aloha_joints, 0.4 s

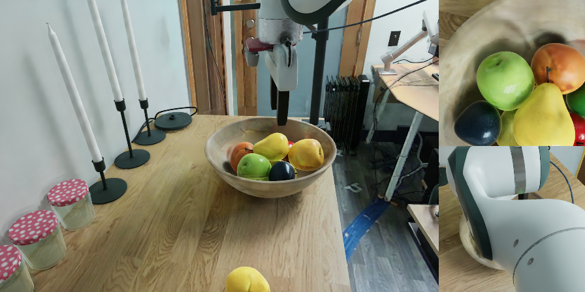R joints -18 -2 -7 -111 -1 110 12, 502 -236 205, 0 1 -100, 14 -99 -1, 79. Camera 526 432 510, 15 -85 -51, -99 -14 -7
[-0.311, -0.037, -0.124, -1.929, -0.010, 1.913, 0.214, 0.98]

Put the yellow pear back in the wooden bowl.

[-0.307, -0.137, -0.118, -1.931, -0.029, 1.813, 0.230, 1.00]
